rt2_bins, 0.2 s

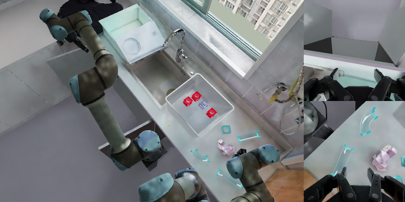R 307 -165 841, -2 0 -100, 70 72 -1, 57. L 36 976 898, 33 -18 -93, -5 98 -20, 88. Camera -132 8 1928, 26 34 -91, 80 -60 0

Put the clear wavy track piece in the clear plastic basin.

0 110 110 113 127 126 83 90 128 128 128 128 128 128 0
